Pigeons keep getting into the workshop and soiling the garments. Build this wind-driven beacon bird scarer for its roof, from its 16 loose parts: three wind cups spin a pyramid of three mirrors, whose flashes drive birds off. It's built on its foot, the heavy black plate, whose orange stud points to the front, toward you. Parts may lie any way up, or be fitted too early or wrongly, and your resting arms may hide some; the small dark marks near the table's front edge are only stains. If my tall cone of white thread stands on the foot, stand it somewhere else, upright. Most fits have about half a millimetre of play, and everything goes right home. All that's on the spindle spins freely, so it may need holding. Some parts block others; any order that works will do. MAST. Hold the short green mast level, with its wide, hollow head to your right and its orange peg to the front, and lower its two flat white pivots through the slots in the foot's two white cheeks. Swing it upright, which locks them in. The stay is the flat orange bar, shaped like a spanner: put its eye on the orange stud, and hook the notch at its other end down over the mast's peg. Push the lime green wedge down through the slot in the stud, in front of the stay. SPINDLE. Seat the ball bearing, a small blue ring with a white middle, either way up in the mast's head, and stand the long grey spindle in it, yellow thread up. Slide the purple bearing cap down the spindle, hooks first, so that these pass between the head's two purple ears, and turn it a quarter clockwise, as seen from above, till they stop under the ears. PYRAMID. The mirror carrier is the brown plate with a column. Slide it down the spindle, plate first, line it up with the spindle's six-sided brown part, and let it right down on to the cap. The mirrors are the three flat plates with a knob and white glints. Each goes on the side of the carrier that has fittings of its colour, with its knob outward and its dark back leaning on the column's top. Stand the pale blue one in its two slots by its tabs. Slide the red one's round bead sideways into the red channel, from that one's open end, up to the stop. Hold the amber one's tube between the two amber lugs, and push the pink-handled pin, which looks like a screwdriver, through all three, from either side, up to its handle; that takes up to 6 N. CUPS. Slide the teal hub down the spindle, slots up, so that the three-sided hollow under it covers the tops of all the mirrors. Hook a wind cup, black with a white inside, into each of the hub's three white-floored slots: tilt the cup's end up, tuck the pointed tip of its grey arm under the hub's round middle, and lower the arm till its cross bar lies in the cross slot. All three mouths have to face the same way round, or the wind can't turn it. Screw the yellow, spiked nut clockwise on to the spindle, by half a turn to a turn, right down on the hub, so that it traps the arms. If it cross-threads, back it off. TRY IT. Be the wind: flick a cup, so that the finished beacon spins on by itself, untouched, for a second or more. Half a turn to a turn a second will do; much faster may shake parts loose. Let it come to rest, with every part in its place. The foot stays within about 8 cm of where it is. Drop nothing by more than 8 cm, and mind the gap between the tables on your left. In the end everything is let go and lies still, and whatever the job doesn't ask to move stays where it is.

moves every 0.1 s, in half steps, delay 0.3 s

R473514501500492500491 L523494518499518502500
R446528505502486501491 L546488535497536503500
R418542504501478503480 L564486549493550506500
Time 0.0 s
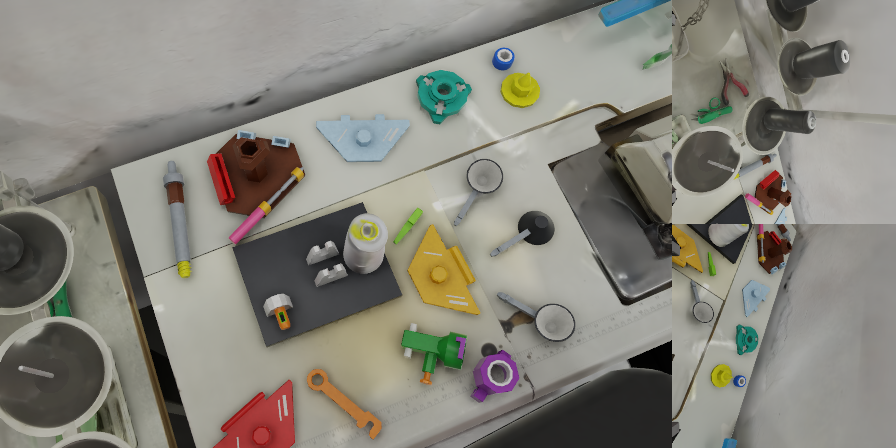C570 R591623321439557556569503572107e614641232 L398624238501558582600497501107e444631148

R405548503502474505485e484506482 L574486556493558506500
R402550499502472505480e490502478 L579484558493562506500
R410556492499474502487 L577482559493562506500
R405556487499474502492 L577482559493562506500
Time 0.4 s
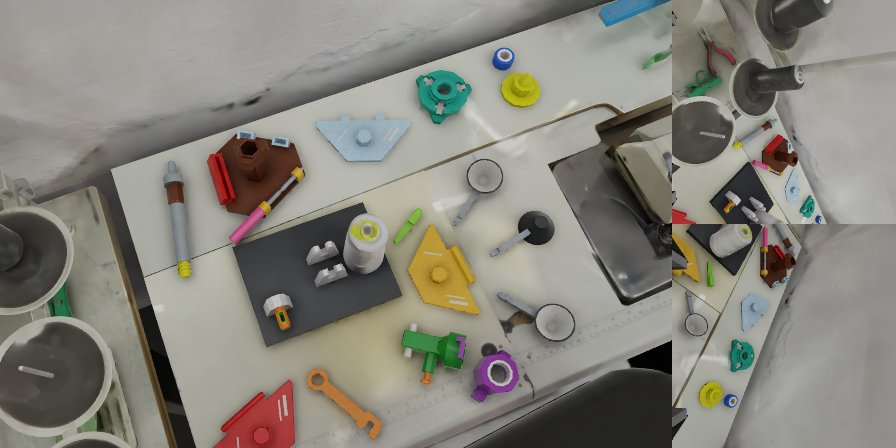C570 R575631322430554547556501583085e610643230 L412621249530561573593500462107e432624150

R405556483498474504500 L575482559492562508500
R407556479500474504500 L575482559492560508500
R407556477501474503500 L575482559493560506500
R408558476499474502500e514492502 L561488550493552506500
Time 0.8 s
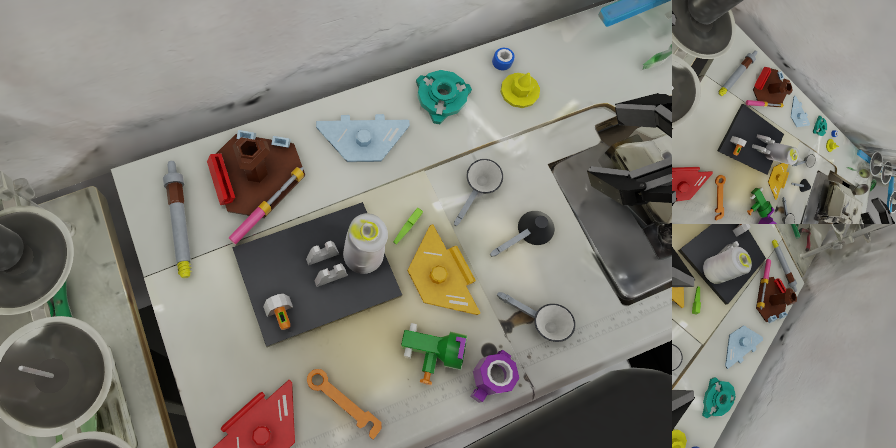C570 R556641320422553534540501592075e609644227 L429617261555566551567502425107e413611160

R408558476499474502500e519492512 L546492540495542507500
R410558472499474502500 L524506521496528505500
R409556474498472504500 L504520506497518503500
R407554477501472503500 L500516500497508501500
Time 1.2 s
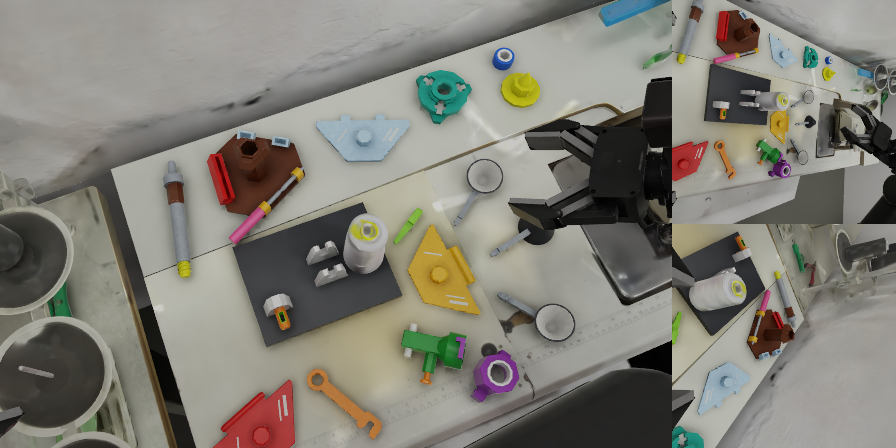C570 R540651317417551522526500597075e608644228 L441614270566569529539501408107e401596171

R408554480501474503500 L498508499
R420546478501478503500
R433538484502482501500
R455526489502486501500e496504529
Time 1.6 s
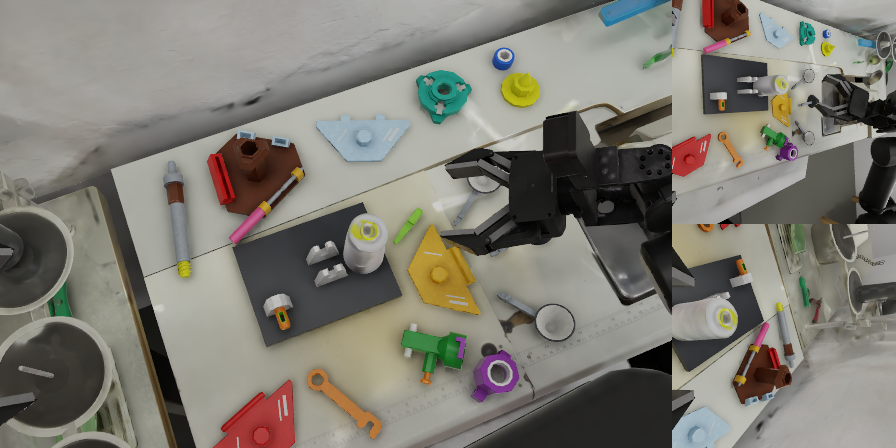C570 R519663311413549505505500600075e607645234 L441616271567571522531500405107e398586174

R468516493502490501500e499502523
R486508496
R494502499
hold
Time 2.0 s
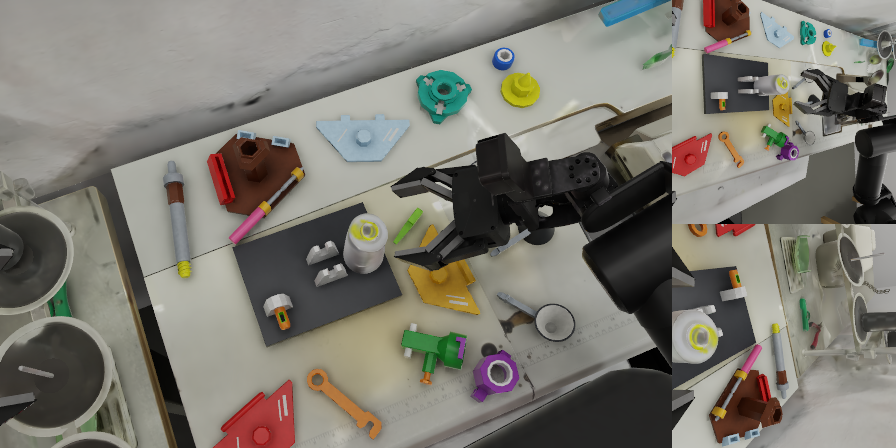C570 R511668309413549498497499600075e605647238 L441616271567571522531500405107e398586174

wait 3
R495508502
R488516502
R487518499
R487514499
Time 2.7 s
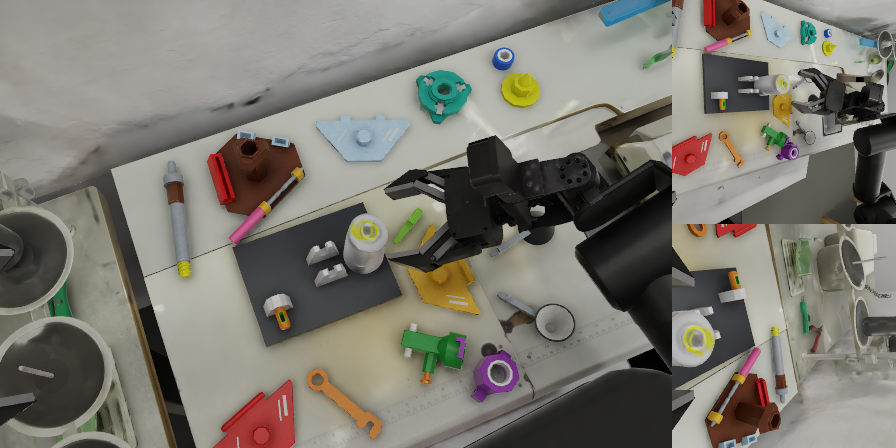C570 R510669309413549497496498600075e605647239 L441616271567571522531500405107e398586174

R489512500
R489512500
R491510500
R493508501497502501500
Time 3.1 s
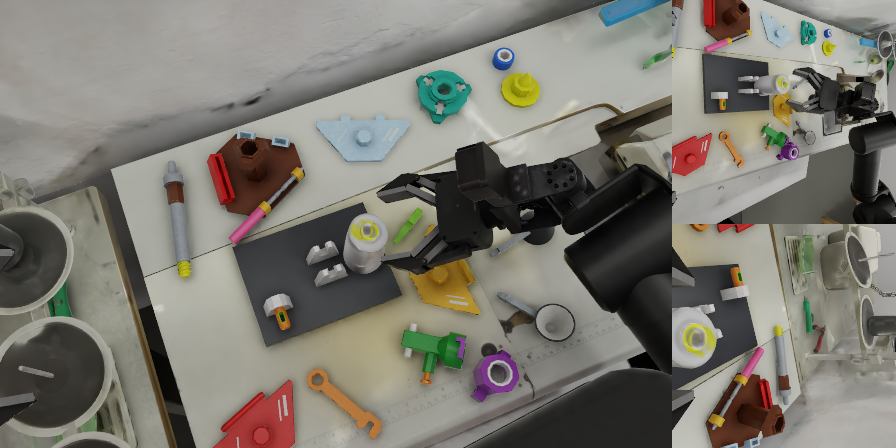C570 R508672309413549497496498600075e604647240 L441616271567571522531500405107e398586174

R493508501
R494508499e504498506
R494508499e506498507
R494508498
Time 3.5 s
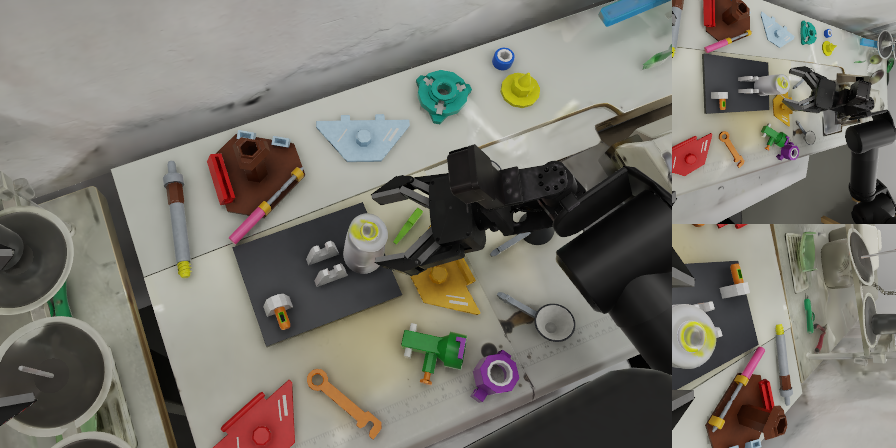C570 R506674310413549498497499600075e603648240 L441616271567571522531500405107e398586174

R494506498
R496504500
R495504502
R496504500
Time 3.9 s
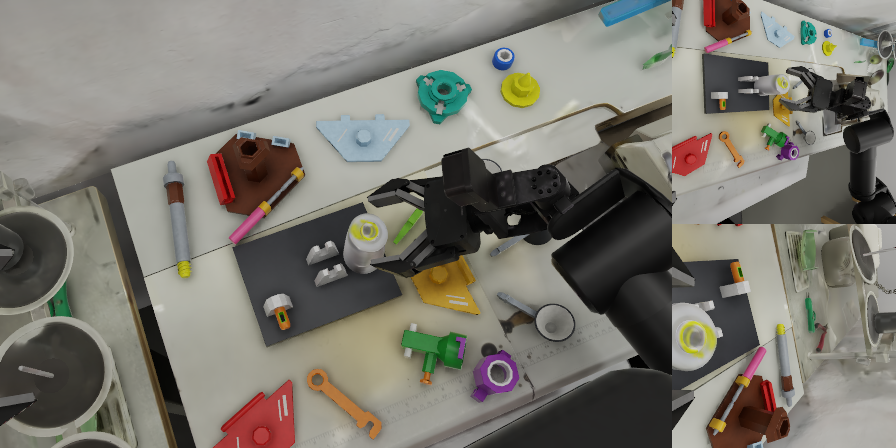C570 R505676309413549498497499600075e603648241 L441616271567571522531500405107e398586174

R496504500
R496504500
R496502500
R496502498
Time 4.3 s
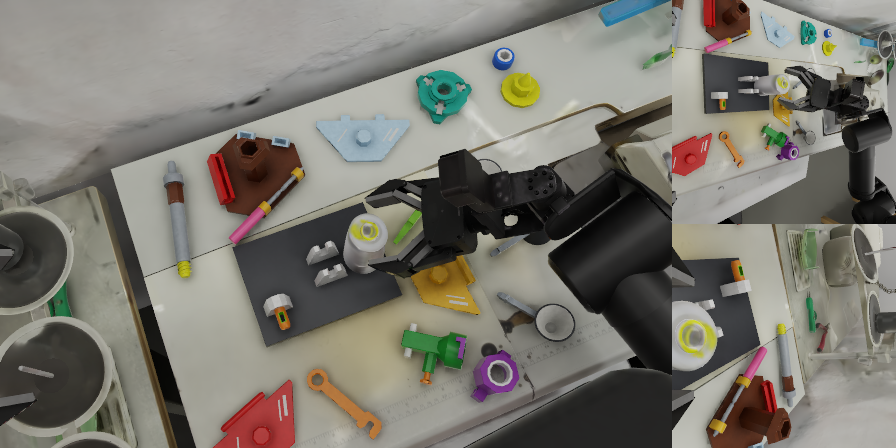C570 R505677310413549498497499600075e603648241 L441616271567571522531500405107e398586174

R496504500
R496504500
R496504500e506498507
R496504500e506498507
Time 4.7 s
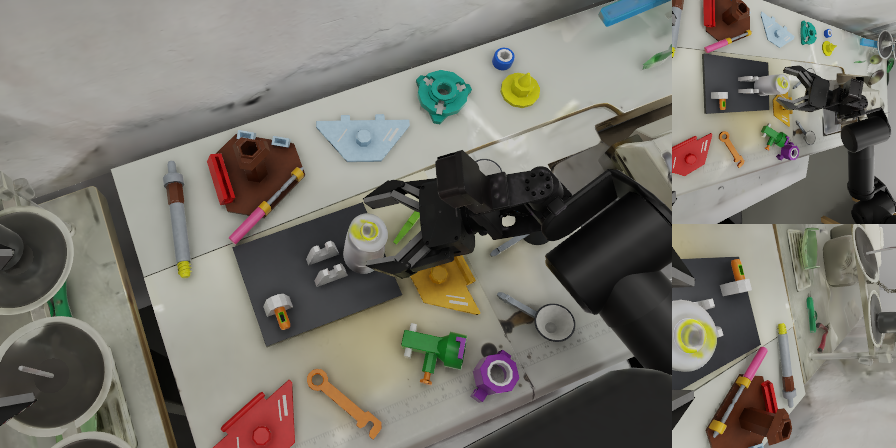C570 R504677310413549498497499600075e603648241 L441616271567571522531500405107e398586174

R496504498
R496502498
R498502499500500500460
R500500500500500500460
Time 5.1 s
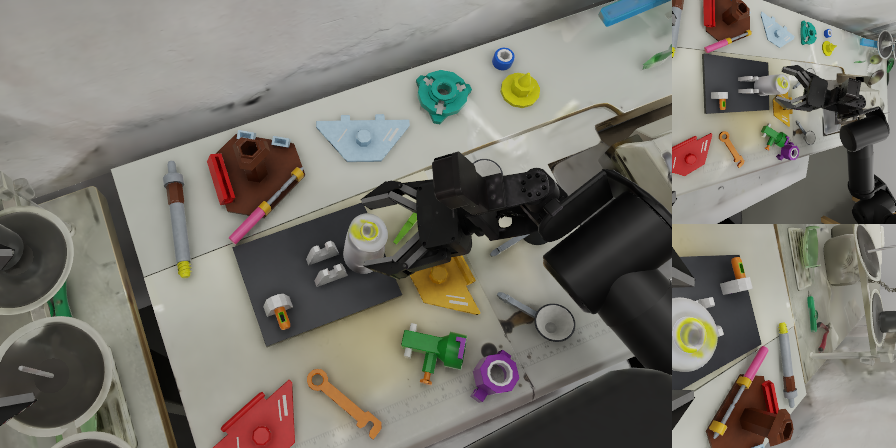C570 R504678310413549498497499600075e603648242 L441616271567571522531500405107e398586174

R500500500500500500460
R500500500500500500460
R500500500500500500460
R500500500500500500460
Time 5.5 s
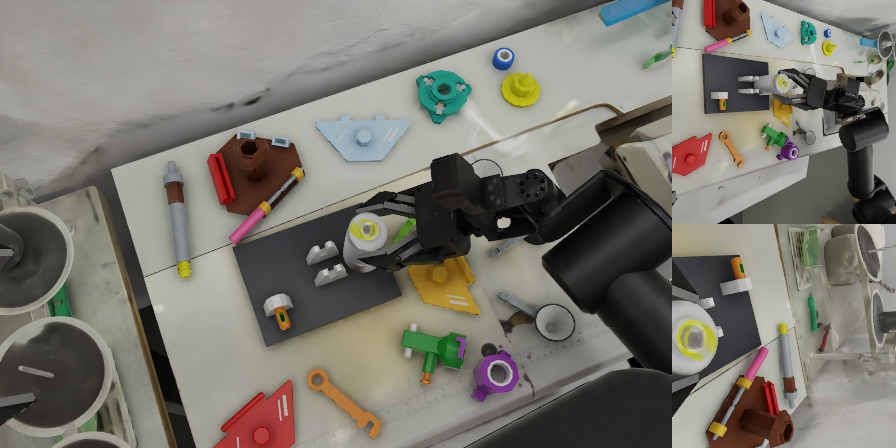C570 R503678310413549498497499600053e603648242 L441616271567571522531500405107e398586174

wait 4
R500478500
R500458500
R505440509502502501490
R513436514502506501490
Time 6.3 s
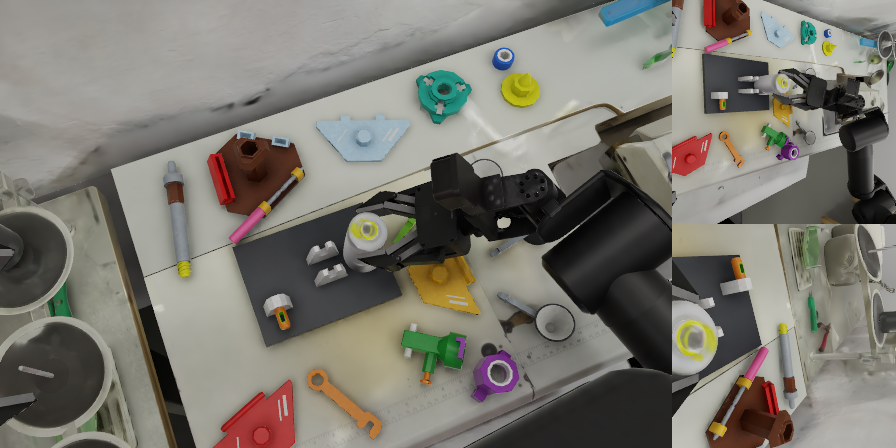C570 R504676309413549497497500600053e603648242 L441616271567571522531500405107e398586174

R546452540502520501490
R574470560502530501490
R591486572500536500490
R591486572500538500490
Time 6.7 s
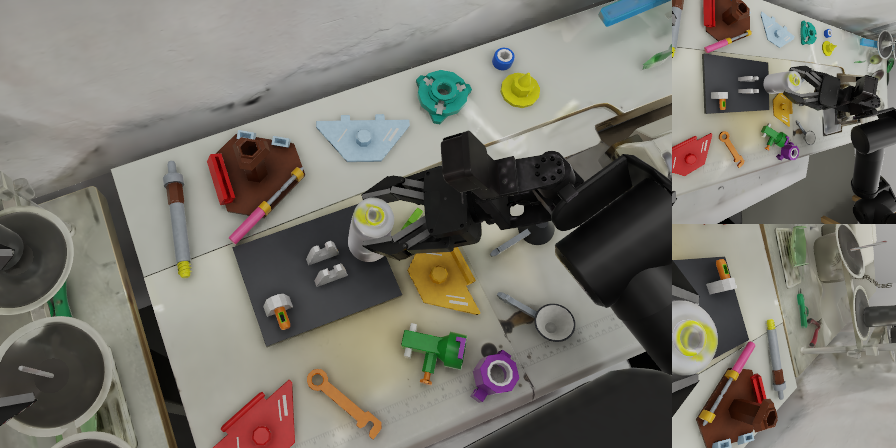C570 R510666315413549506506499600053e604647241 L441616271567571522531500405107e398586174

R591486572498538499490
R592484570500536500490
R593482573502538501490
R594484571499538502490
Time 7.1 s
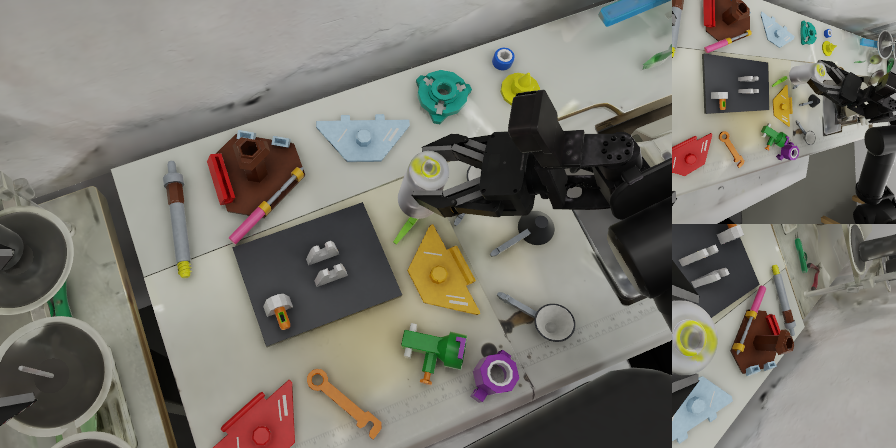C570 R526664328417550525529500596053e605647238 L441616271567571522531500405107e398586174

R591484572499536502490e502500510
R591484576500538500490e503500519
R591490576501538498490
R587492577500536500490
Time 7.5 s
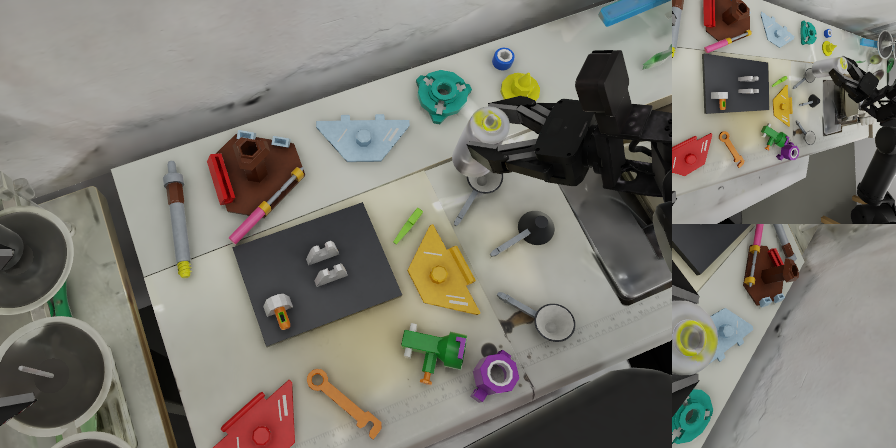C570 R547661345428549549556501583053e603648238 L441616271567571522531500405107e398586174

R584500578499536502490
R582504581502538501490
R577514583500538500490
R572518586499536502490e486500548
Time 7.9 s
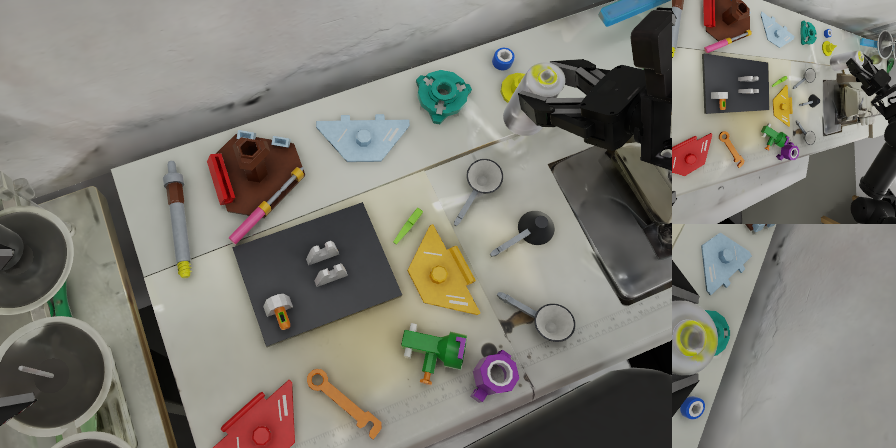C570 R565661361444550566576500565053e601649244 L441616271567571522531500405107e398586174

R569522587499536502490e486498553
R574524586500536500490
R561518575502530501490
R549516563501524503490
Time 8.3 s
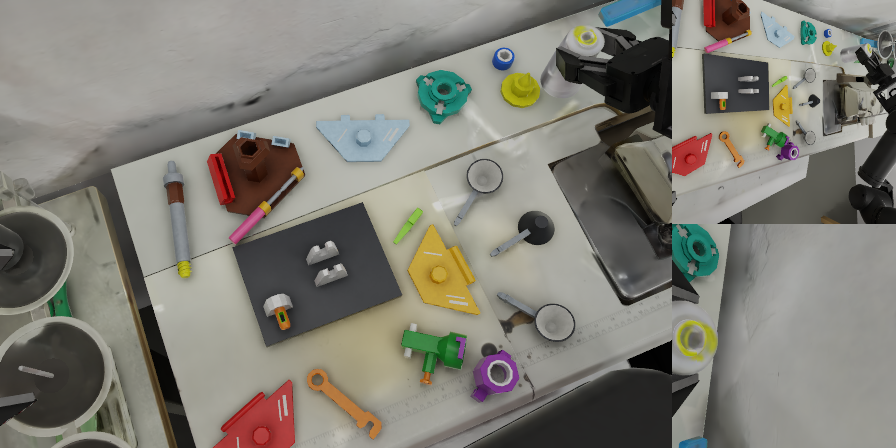C570 R580666378464551578591500542053e596649253 L441616271567571522531500405107e398586174

R533510545499518502490
R522504529500512500490
R509500515e509496508
R507500505e513496501
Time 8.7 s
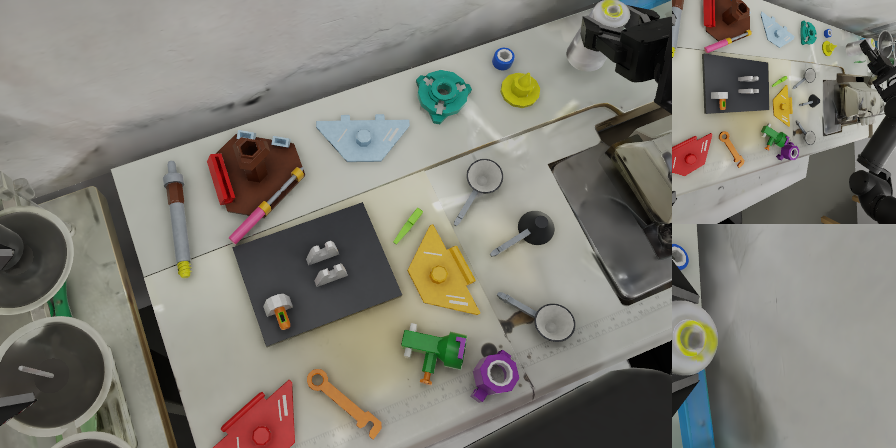C570 R589670389477551583596501527053e593649260 L441616271567571522531500405107e398586174

R510496502
R510496502
R510496502
R510496502
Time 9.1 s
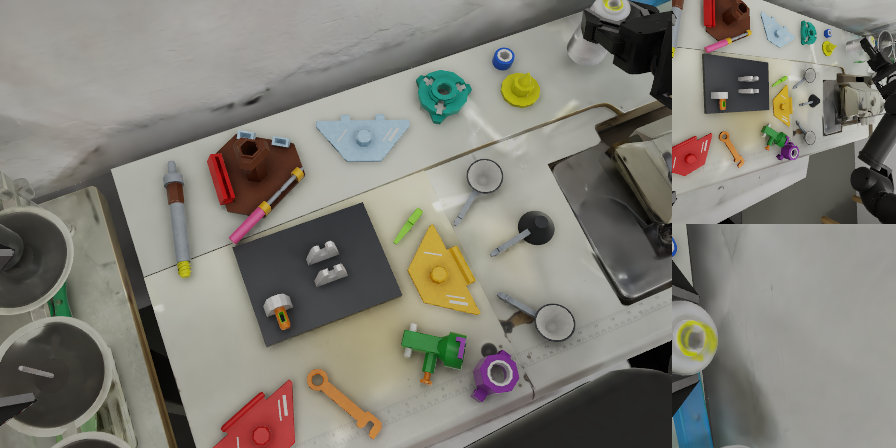C570 R589670390477551583597502526053e593648262 L441616271567571522531500405107e398586174

R510496502
R510496502
R504502502
R499508502
R495512502
R494512499
R490510498e511498494
R487510499e515498496
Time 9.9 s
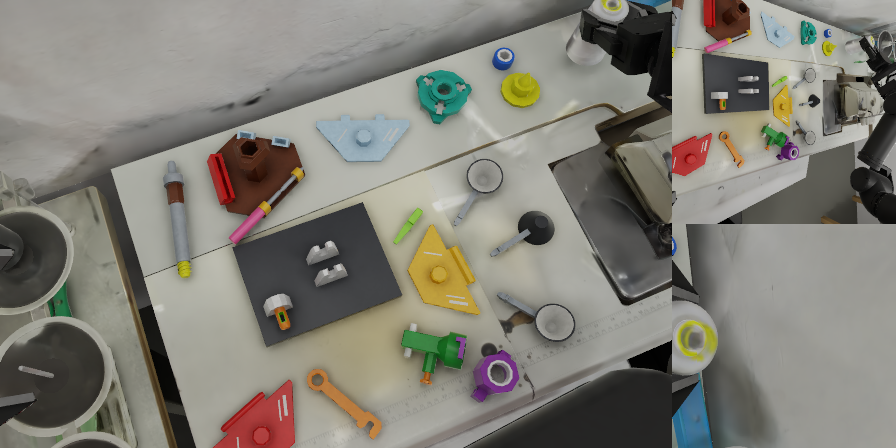C570 R588671390478550584597500525053e593648262 L441616271567571522531500405107e398586174

R490512498
R488512497
R488510497
R488510497
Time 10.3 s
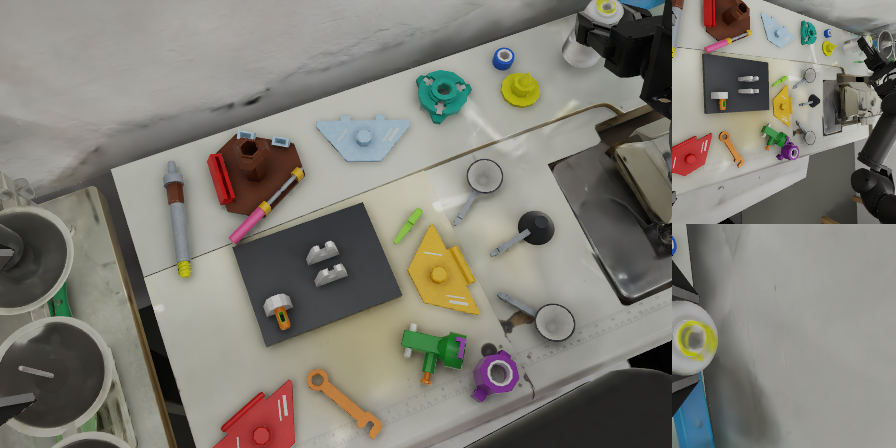C570 R587673391479550584597500525053e594648261 L441616271567571522531500405107e398586174

R490508498e512498497
R490508498e514496497
R494508498
R492508499
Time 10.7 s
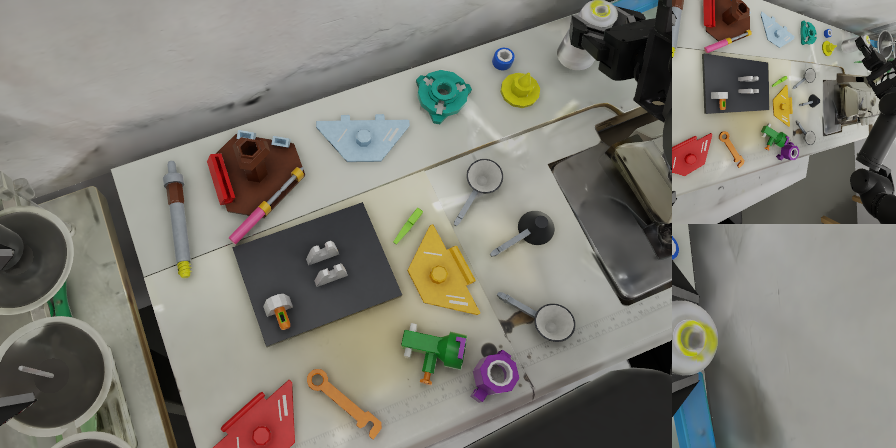C570 R585674391479550584597500524053e594648261 L441616271567571522531500405107e398586174

R492506499
R492504499
R492504499
R492506499e512496497
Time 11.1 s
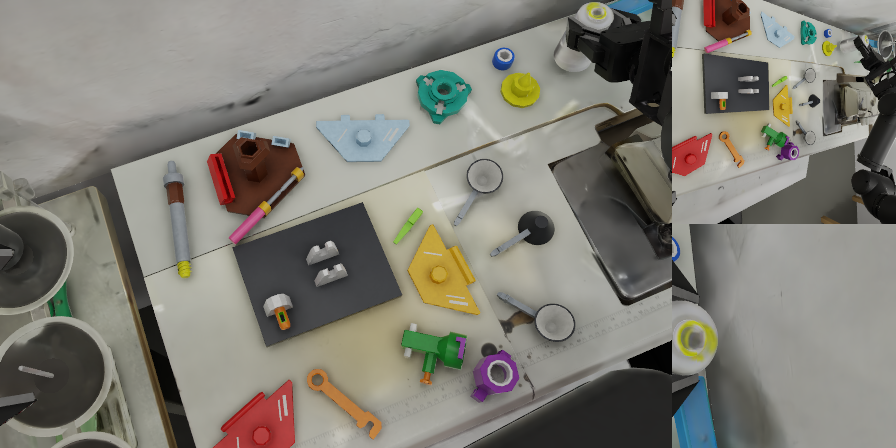C570 R585675391479550584597500525053e595648261 L441616271567571522531500405107e398586174

R492506499e514496497
R494506498
R493506497
R493506497499498502490
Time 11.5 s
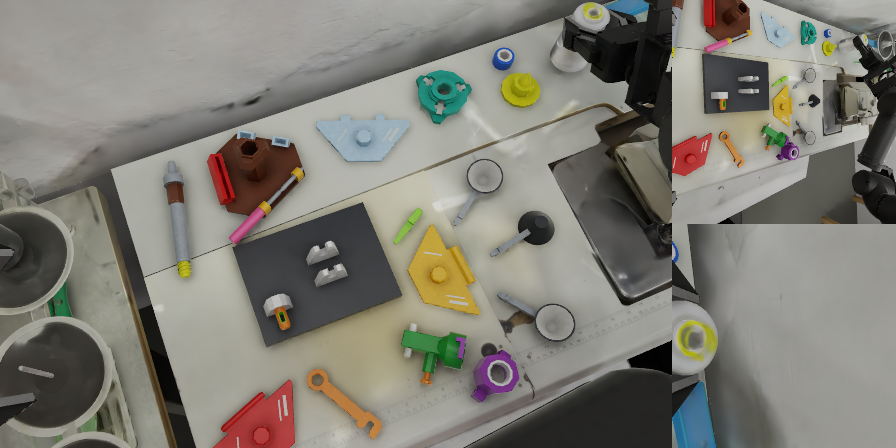C570 R584675391479550584597500525053e596648260 L441616271567571522531500405107e398586174

R493506497
R490506498
R490506498
R492504499
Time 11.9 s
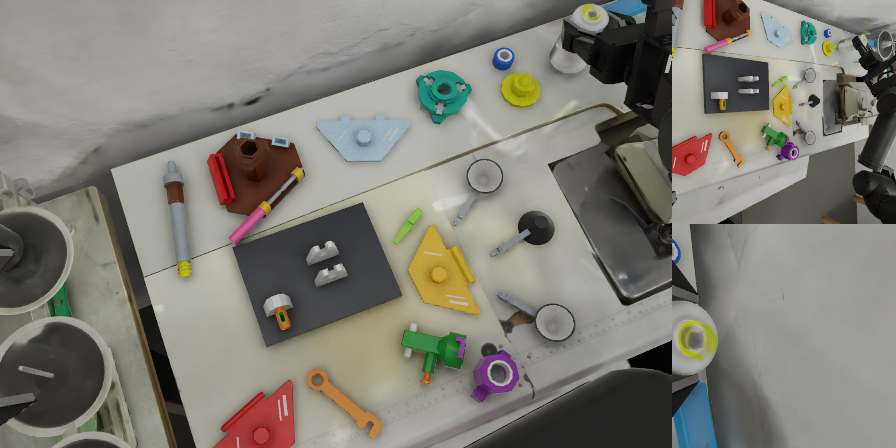C570 R584676391479550584597500525053e597647260 L441616271567571522531500405107e398586174

R496502498e510498498
R496502498e510498498
hold
R496502498
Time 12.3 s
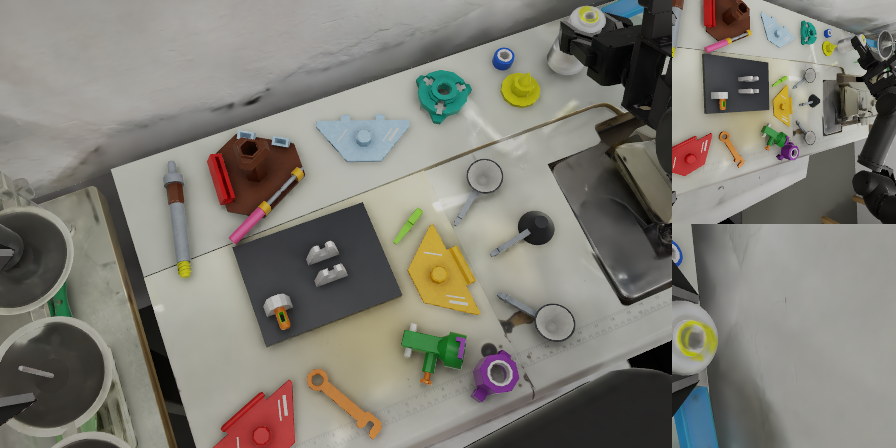C570 R583676391478550584597501525053e597647260 L441616271567571522531500405107e398586174

R496502498
hold
hold
hold
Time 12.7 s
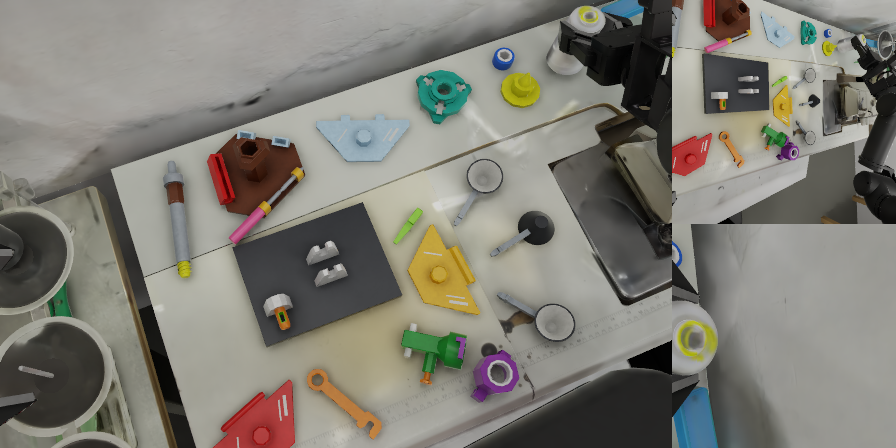C570 R583677390478550583597501525053e598647260 L441616271567571522531500405107e398586174

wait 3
R500502500
R500504500
R500506500
R500506500
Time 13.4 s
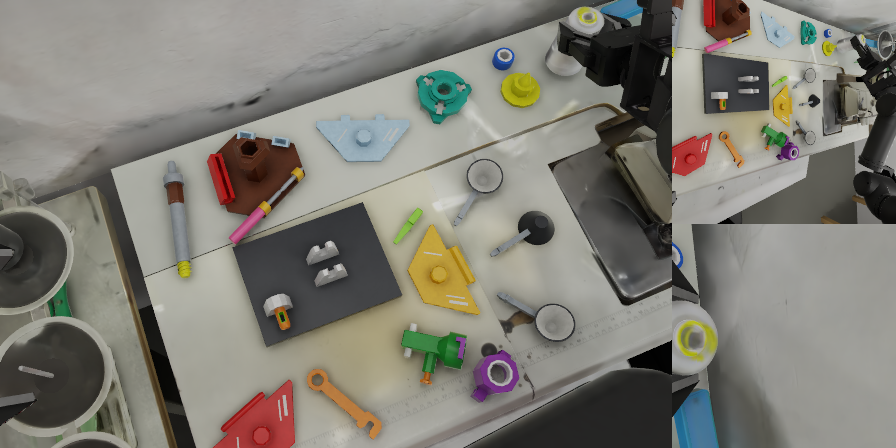C570 R583677390478550583597501526053e598647260 L441616271567571522531500405107e398586174

R500506500
R498506499
R498506499
R498506499e512496498
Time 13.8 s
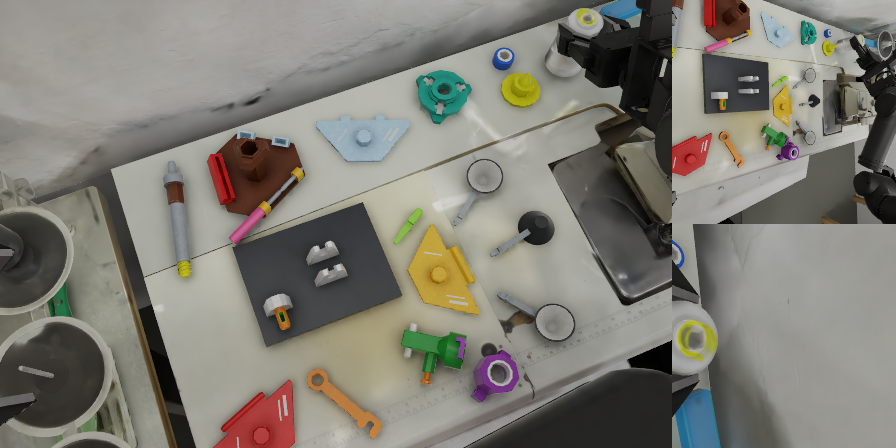C570 R583678390478550583597501525053e598647260 L441616271567571522531500405107e398586174

R500504500e512496498
R502506501
R500506500
R498504499
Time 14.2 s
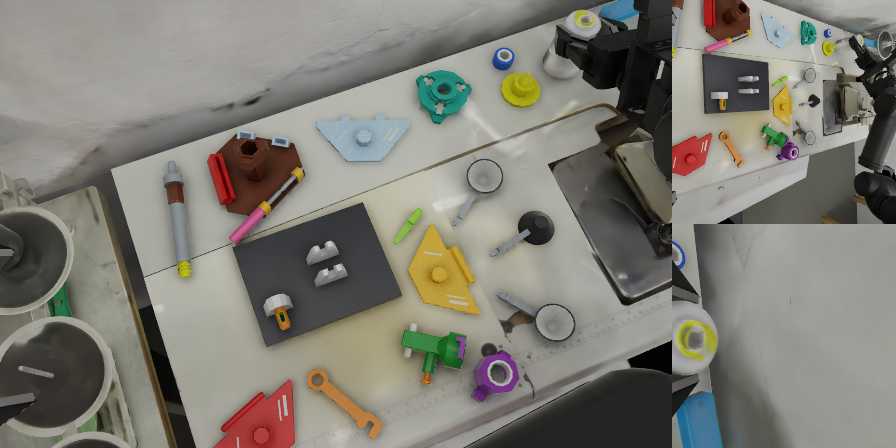C570 R583679390478550583597501525053e599647260 L441616271567571522531500405107e398586174

R498504499
R498506499
R498506499
R498506499
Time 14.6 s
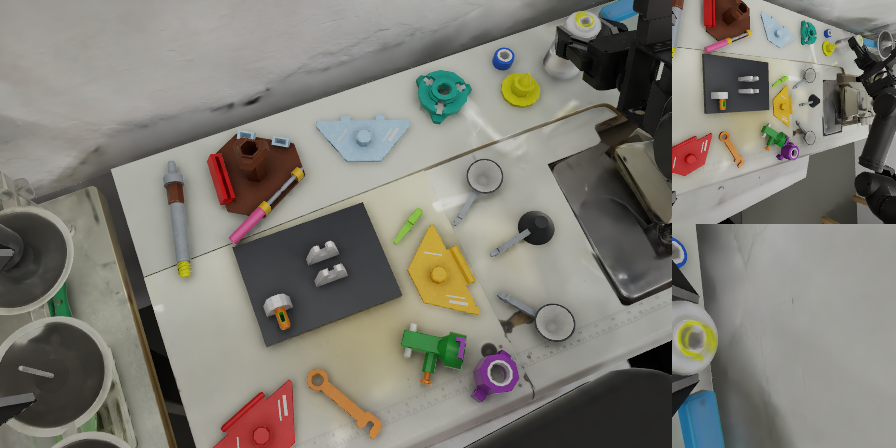C570 R583679391478550584597501525053e599647260 L441616271567571522531500405107e398586174

R498506499
R500500500
hold
hold
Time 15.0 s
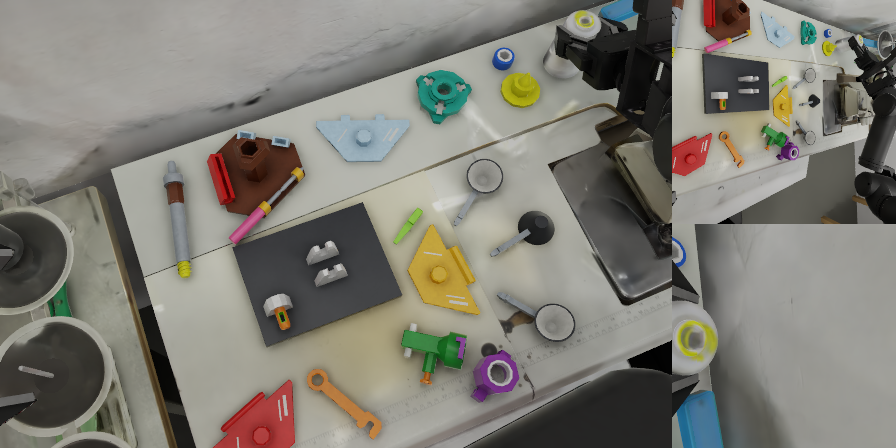C570 R583679391478550584597500525053e599647260 L441616271567571522531500405107e398586174

hold
hold
R500500500500500500519
R500500500502500501519
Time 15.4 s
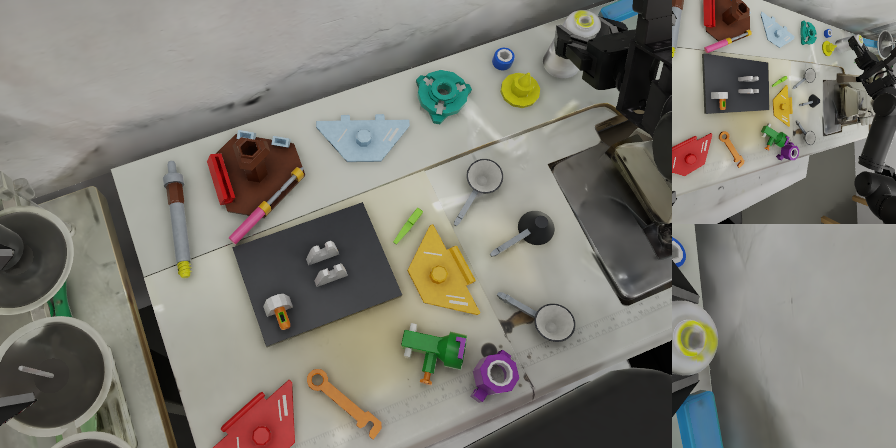C570 R583679391478550584597501525053e599647260 L441616271567571522531500405107e398586174

R500500500502500501517
R502500501500500500506
hold
hold
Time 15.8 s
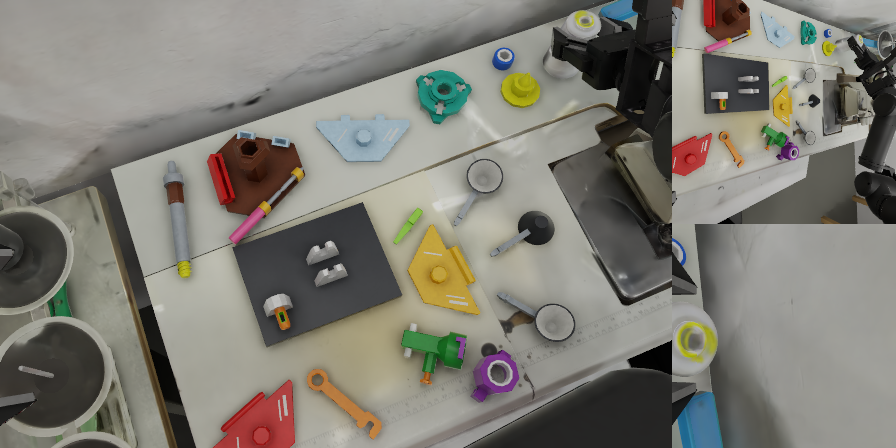C570 R582680391477550584597501526070e599647260 L441616271567571522531500405107e398586174

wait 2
R505488485
R509478465
R512472446502500496500
R512470438501500494500
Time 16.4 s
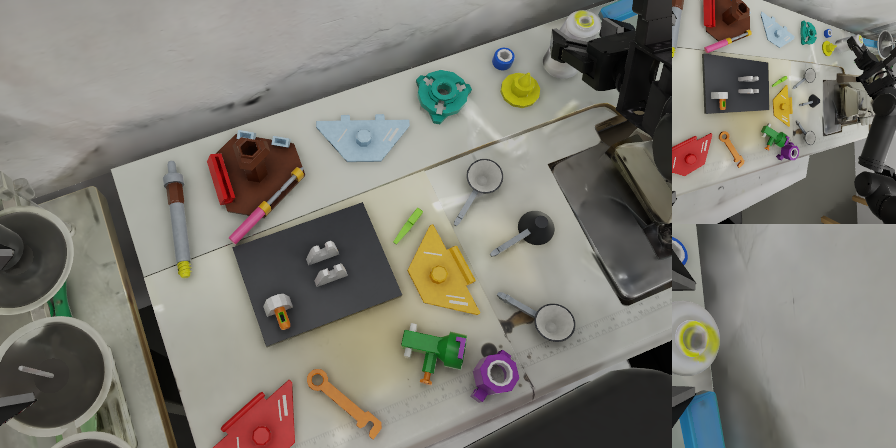C570 R583678389477550584597501526071e600647257 L441616271567571522531500405107e398586174

R495468426500492470496
R481468418501486446500
R462474407501476463495
R454484400498472488500
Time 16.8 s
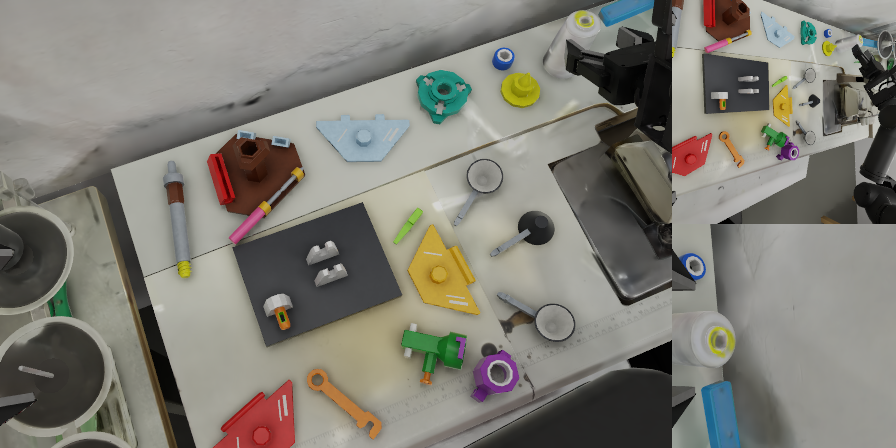C570 R585671376484552584595485528070e606646247 L441616271567571522531500405107e398586174

R462492392494468519500
R460492387490464544500
R472502388488468543500
R471506390486468538500
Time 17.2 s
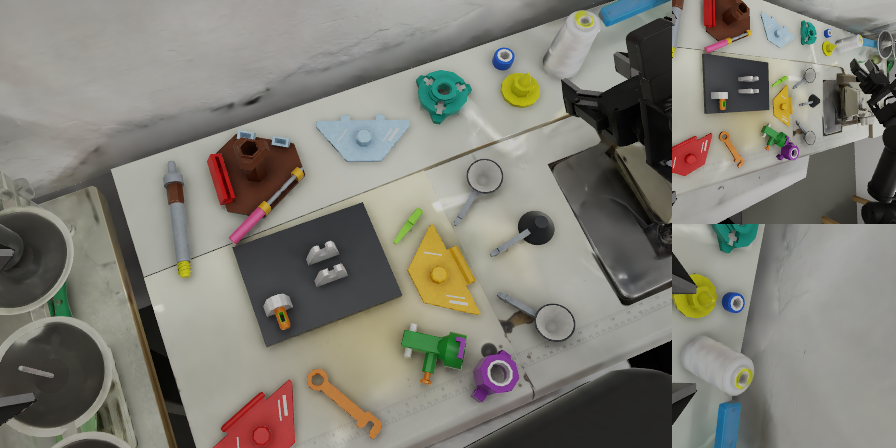C570 R575667359469553579587483546066e613642235 L441616271567571522531500405107e398586174

R466514392484470526500
R464520393485472515500
R455526393484470502500
R452534394484470491500
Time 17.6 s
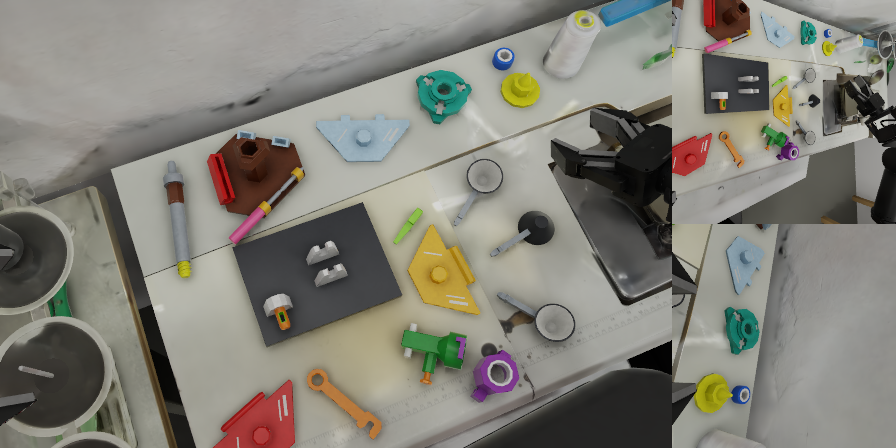C570 R567667334435546560572513568066e617635218 L441616271567571522531500405107e398586174

R448536393484468487500
R445536389484470487500
R445536391485470485500
R445536389484468487500
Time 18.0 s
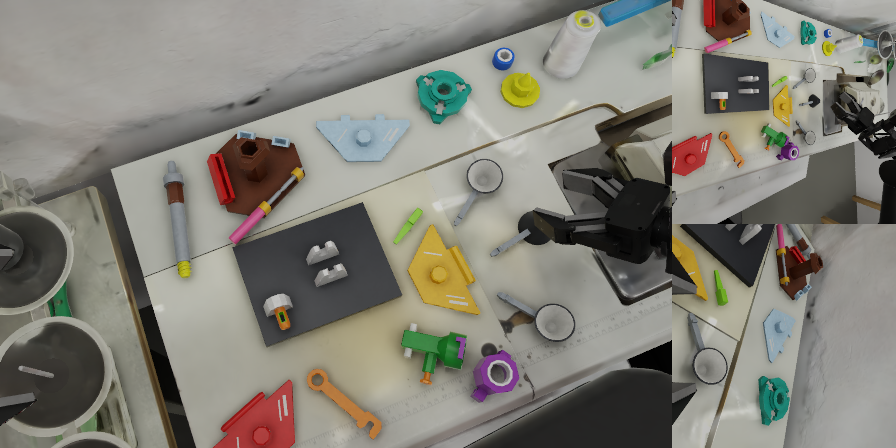C570 R558673316428554542559517579066e621629212 L441616271567571522531500405107e398586174

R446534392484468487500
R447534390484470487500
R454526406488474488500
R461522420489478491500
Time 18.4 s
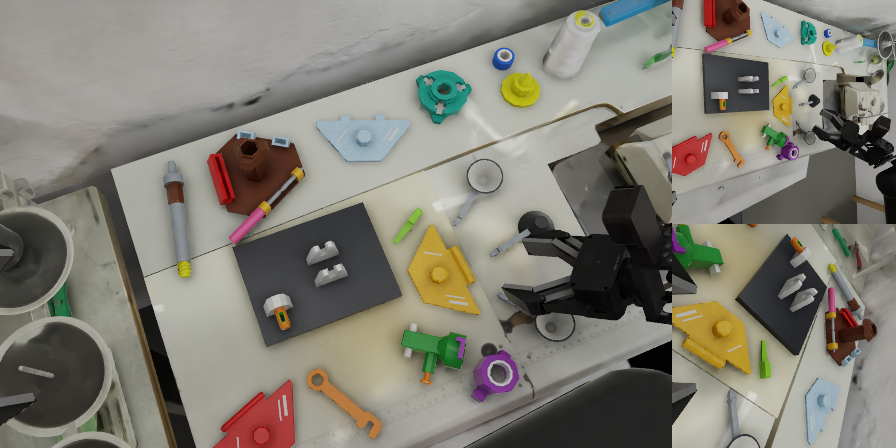C570 R547681292428567518541520589066e628622212 L441616271567571522531500405107e398586174

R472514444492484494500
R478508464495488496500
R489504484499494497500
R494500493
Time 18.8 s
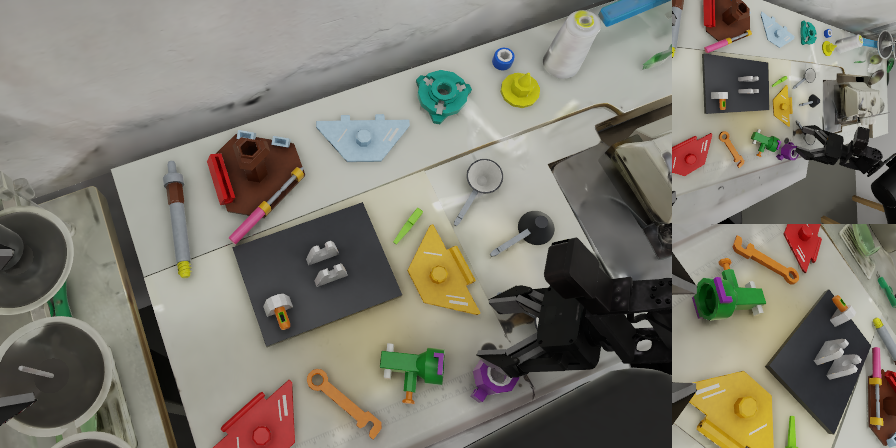C570 R541685279430572504530525592066e631620216 L441616271567571522531500405107e398586174

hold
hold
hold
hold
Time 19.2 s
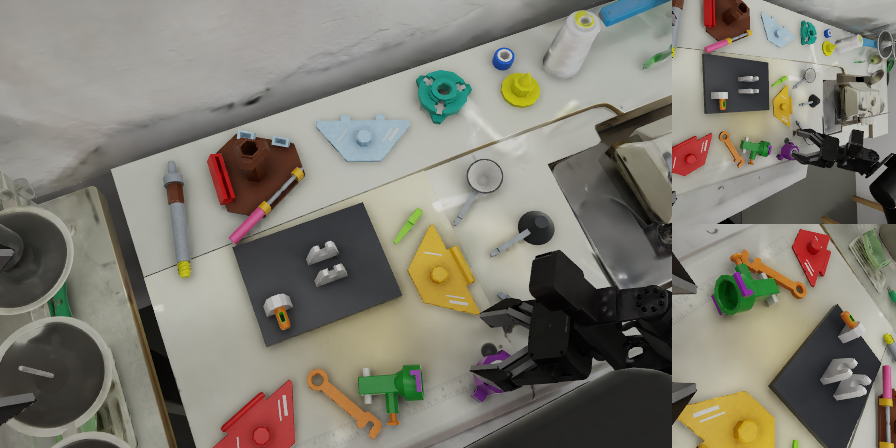C570 R539686277431573502528525593066e632620218 L441616271567571522531500405107e398586174

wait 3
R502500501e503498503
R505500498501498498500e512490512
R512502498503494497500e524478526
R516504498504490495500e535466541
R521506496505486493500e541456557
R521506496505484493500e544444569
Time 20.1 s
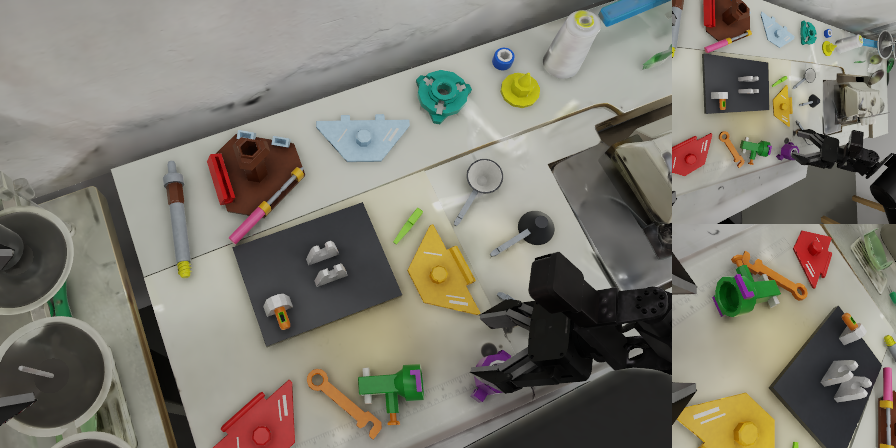C570 R540686276432573501526523594066e635616222 L441616271567571522531500405107e398586174

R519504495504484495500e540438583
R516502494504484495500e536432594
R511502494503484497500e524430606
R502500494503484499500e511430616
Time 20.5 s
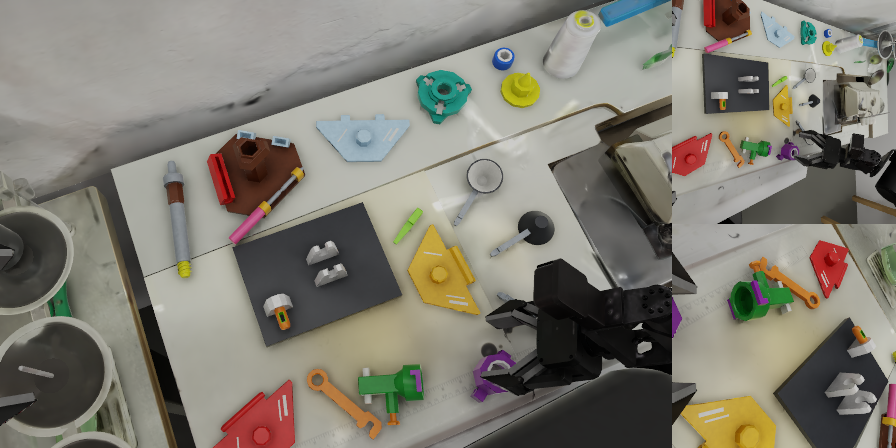C570 R543686275434575497516519597066e642605237 L441616271567571522531500405107e398586174

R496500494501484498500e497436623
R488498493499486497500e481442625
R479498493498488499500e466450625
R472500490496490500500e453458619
